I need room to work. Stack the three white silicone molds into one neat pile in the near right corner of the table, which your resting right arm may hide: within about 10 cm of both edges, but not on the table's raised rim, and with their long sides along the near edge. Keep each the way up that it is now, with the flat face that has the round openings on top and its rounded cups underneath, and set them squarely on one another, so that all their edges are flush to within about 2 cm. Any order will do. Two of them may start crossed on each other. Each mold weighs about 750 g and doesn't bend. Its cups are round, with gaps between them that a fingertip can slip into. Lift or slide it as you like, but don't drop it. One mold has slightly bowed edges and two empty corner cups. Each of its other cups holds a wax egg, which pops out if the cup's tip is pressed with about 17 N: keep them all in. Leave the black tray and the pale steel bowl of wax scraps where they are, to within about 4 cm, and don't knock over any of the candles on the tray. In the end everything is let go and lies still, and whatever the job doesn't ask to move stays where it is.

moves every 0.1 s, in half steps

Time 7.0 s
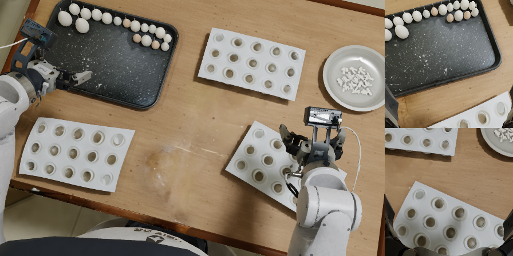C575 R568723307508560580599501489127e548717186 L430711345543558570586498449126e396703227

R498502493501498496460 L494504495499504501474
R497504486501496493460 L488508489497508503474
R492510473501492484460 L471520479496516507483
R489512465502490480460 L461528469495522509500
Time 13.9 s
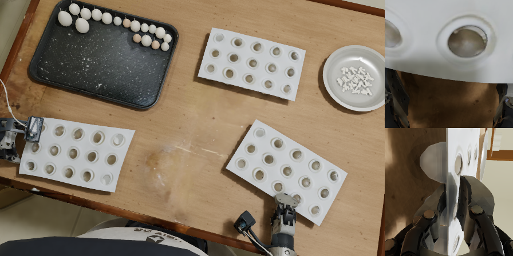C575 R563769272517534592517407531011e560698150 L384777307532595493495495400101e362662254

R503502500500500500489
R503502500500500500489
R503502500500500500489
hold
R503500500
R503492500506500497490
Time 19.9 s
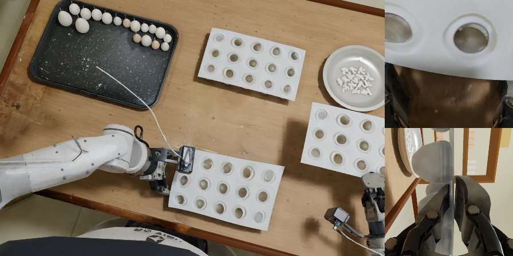C575 R611744284491498600498400498003e586694168 L491776285551585486490490401101e393691262

Re486512498 L573494489
L574492487500500494500
L576492486498500493500
L574494487498500493500
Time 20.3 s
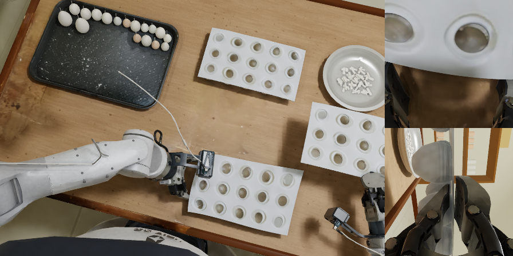C575 R612744284491498600498400498003e585695168 L504776282553584486490490401101e402694262

L574494487498500493500
L574494487498502493500
L574492487500502494500
L574492487500502494500e556516489
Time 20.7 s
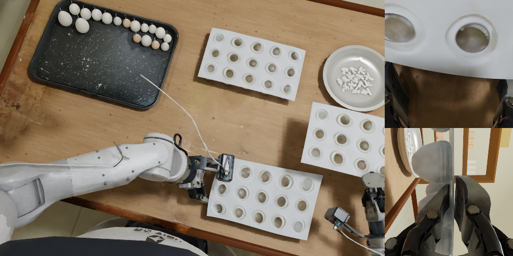C575 R612744284491498600498400498003e584695168 L517776280555582485489490401101e412697263

L576492486500500494500e558516488
L576492486498500493500
L573492486498500493500
Re490508499 L572492487498500493500
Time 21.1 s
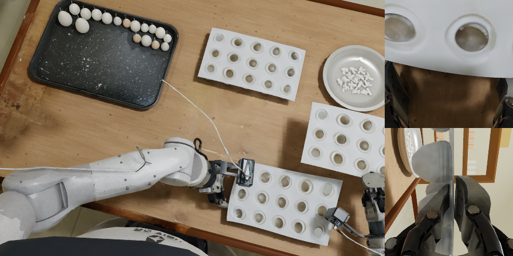C575 R612744284491498600498400498003e584695168 L530776277558580484488489401101e423699261

Re490508499 L570492486500500494500
L569492487500500494500
L563492488500500494500
L556492489500500494500
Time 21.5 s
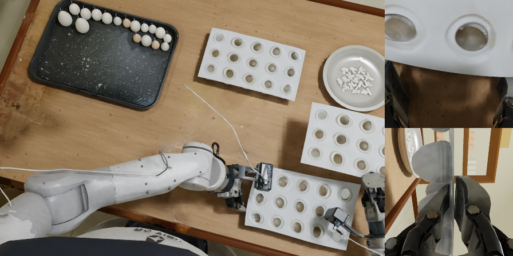C575 R612744284491498600498400498003e583696167 L542775274559579484487489401101e433699260

L552494491
L551494489500500494500
L539490493
L525490496
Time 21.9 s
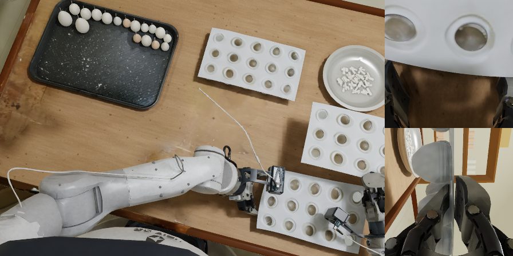C575 R612744284491498600498400498003e583696167 L549775272561578483487489401101e439698259

L506486503
L493480505
L489466506497500492500
L490456507495498487500
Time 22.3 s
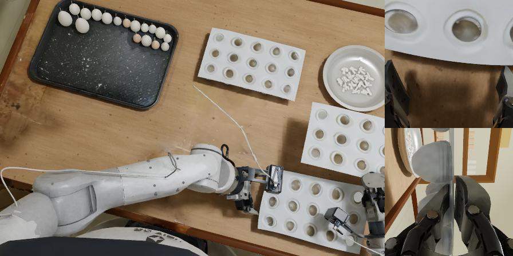C575 R612744284491498600498400498003e583696167 L547771272563576482486488402101e436698260

L499444507495496482500
L502446504495498482500
L502456504495498485500
L500476506498498493500e488506489
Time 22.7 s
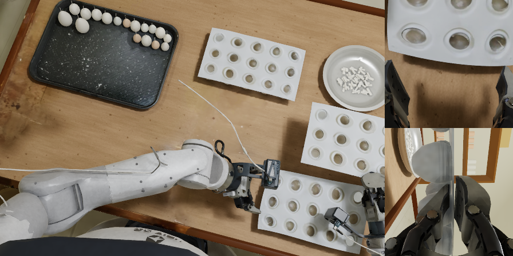C575 R612744284491498600498400498003e583696167 L548761272571568480485487402101e430699260

L500482506497498494500e491508489
L502478504497498492500
Re492506500 L503476506497498492500
Re492508500 L500484506498498496500
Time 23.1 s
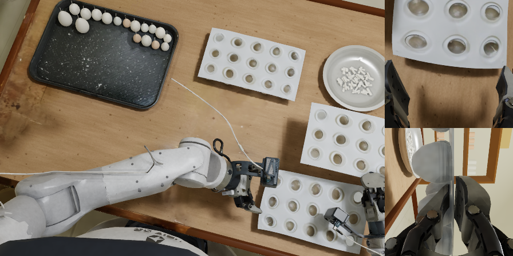C575 R611744284491498600498400498003e582697167 L548757272574564479485486402101e428700259

L500486506500498494500
L499486504
L497488506498498496500
L500486506497498494500
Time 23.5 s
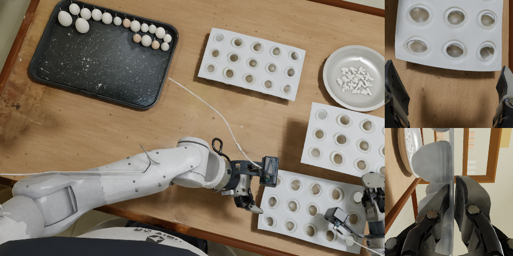C575 R612744284491498600498400498003e582697167 L549754272576561479484486402101e427700259

L500492506
L500496506
L500500506
L499500507
L497500506
L500500506
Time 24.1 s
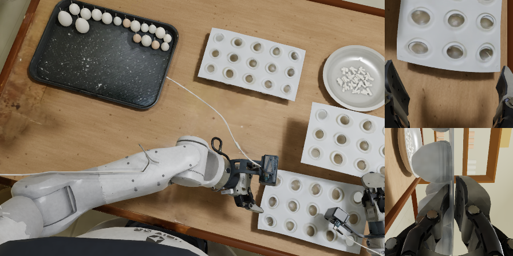C575 R612744284491498600498400498003e582697167 L549753272577560479485485402101e426700259

L499502504
hold
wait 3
R494498495 L492498503
R491496489 L482496505
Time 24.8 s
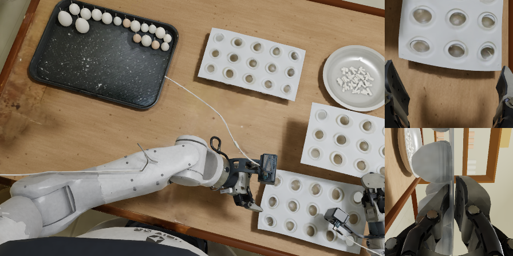C575 R611743284491498600498400498003e582697166 L548753273577560479485485402101e425700259

R483496477 L464490510
R477494468 L451486512
R471496457500498500497 L443484518
R465500449 L438484517
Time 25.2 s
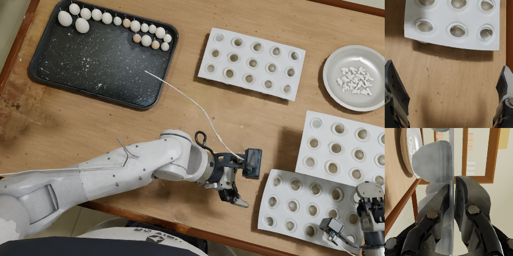C575 R607742277490498600498400498003e580694160 L538751276577560479485485402101e416699259

R462504444 L437482518
R461508445 L437482518
R461510445499498501497 L437482518
R462510444e462494462 L437484518
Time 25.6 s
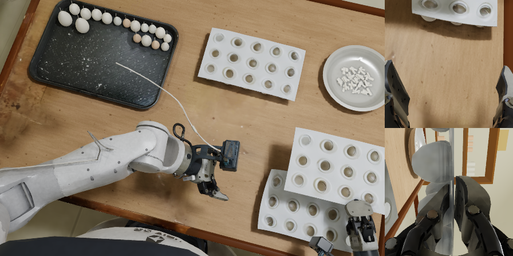C575 R599744266489499599498400498003e576691152 L525747279577560479485485402101e405697259

R462510444e455498464 L437484518e449490488
R464510445 L437482518e449488488
R479506467 L462488511
R478508471500498500497 L466492510
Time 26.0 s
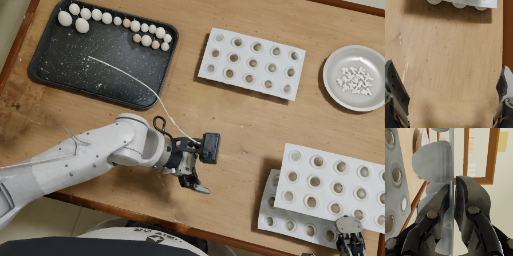C575 R594746257489499599498400498003e569690147 L515745283577560479485485402101e396695258

R477508468e463506485 L463488507
R475512466e455510483 L459490512
R489506479 L479492505
R492504485 L483494504
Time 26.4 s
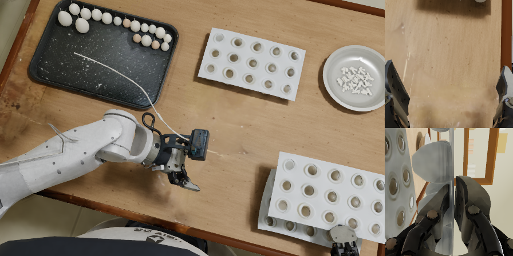C575 R590747252489499599498400498003e564691144 L509743284577560479485485402101e392693258

R487504482 L480494504
R485508481e467510494 L480494506
R487508485e465514497 L486494503
R495506487 L487496502
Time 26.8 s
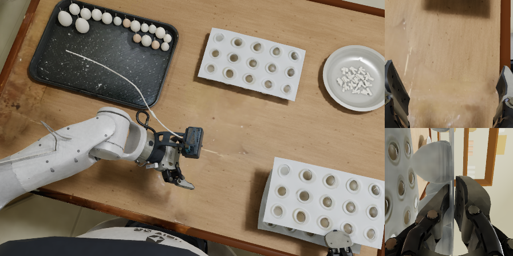C575 R588748249488499599498400498003e559692143 L505742285577560479485485402101e389691258

R497502489 L486496503e485484508
R492504488 L486496503e483484509
R490506488e472512501 L487498502
R494506492e469516504 L493498499
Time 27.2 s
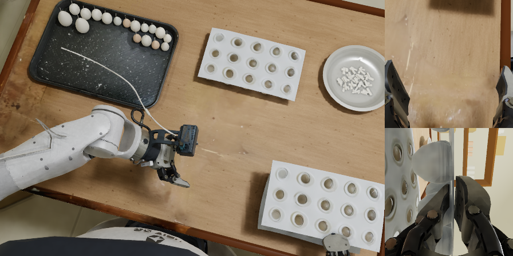C575 R586749247488499599498400498003e556693143 L503742286577560479485485402101e387689259

R500502497 L497498497
hold
hold
hold
R497504500499498501497
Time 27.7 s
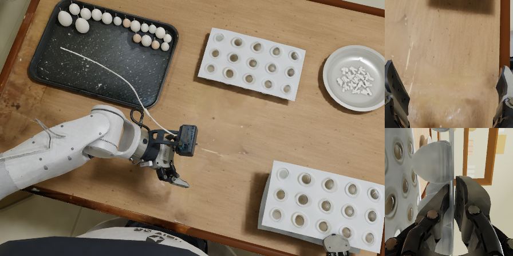C575 R587749247489499599498400498003e554694143 L502742286577560479485485402101e386689259

R499508499
R499512499497500500497
R500514497496500502497e483510506
R499514499e480512506
